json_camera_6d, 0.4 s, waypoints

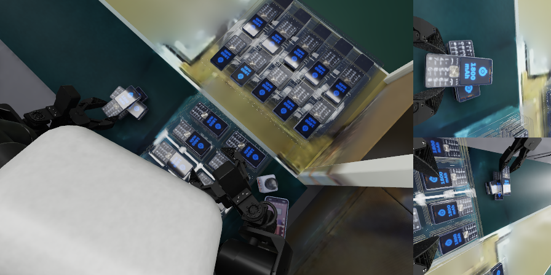R -1 58 717, -44 -46 77, 80 -59 10, 92. L -320 -91 856, 49 -28 83, 65 74 -13, 55. Camera 891, 0 -17 -99
{"right": {"position": [-0.001, 0.058, 0.717], "rotation": [-0.403, -0.666, -0.628, 0.804, -0.585, 0.105], "gripper": 0.092}, "left": {"position": [-0.320, -0.091, 0.856], "rotation": [0.579, -0.607, -0.544, 0.654, 0.744, -0.134], "gripper": 0.055}}

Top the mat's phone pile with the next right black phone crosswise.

{"right": {"position": [-0.001, 0.058, 0.717], "rotation": [-0.403, -0.666, -0.627, 0.804, -0.585, 0.104], "gripper": 0.092}, "left": {"position": [-0.318, -0.094, 0.862], "rotation": [0.579, -0.607, -0.544, 0.655, 0.744, -0.132], "gripper": 0.040}}
